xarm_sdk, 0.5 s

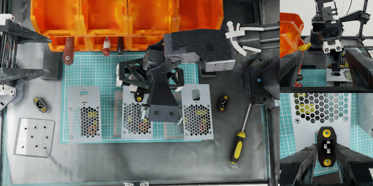R -52 -14 190, -19 26 -95, 6 97 25, 24. L -9 176 341, -4 -100 4, -100 4 4, 56. Camera -161 1 806, 16 -2 -99, -2 -100 2
right.set_servo_cartesian([-51.8, -14.2, 189.6, 165.0, -11.6, 179.8])
right.set_gripper_position(364)
left.set_servo_cartesian([-8.7, 176.3, 341.1, 46.2, -86.8, 41.6])
left.set_gripper_position(850)

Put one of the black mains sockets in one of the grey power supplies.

right.set_servo_cartesian([-52.2, -17.3, 178.3, 165.2, -11.6, 180.0])
right.set_gripper_position(269)
left.set_servo_cartesian([-8.7, 176.3, 341.2, 45.1, -86.9, 42.8])
